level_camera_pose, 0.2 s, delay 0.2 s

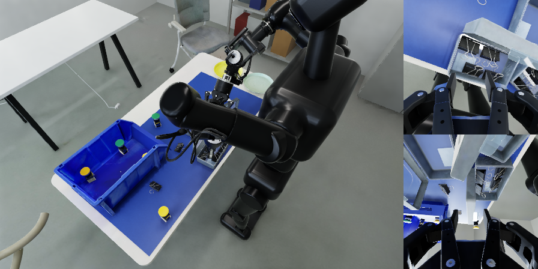R 51 784 693, -34 77 -54, 87 3 -50, 46. L 37 825 536, -6 97 25, 14 -24 96, 45. Camera 957, 0 80 60, 100 0 0
R513696423466577446587503450046 L509706384494597525514476596045

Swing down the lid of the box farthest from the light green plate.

L504700383509591540463466587046
